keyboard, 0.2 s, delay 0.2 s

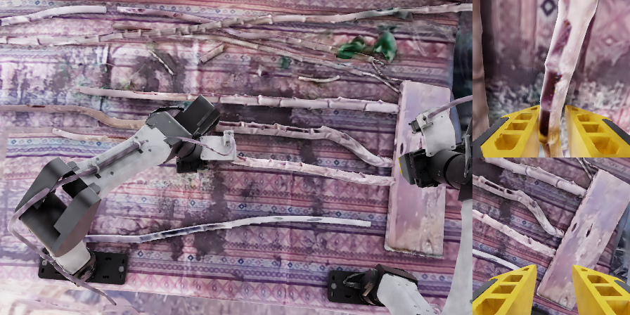R 351 821 181, -10 93 36, 96 -1 29, 35. L -84 1013 226, 20 98 1, 6 0 -100, 21. Camera 1045, 0 98 22, 100 0 0

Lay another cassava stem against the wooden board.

L> f1 x21
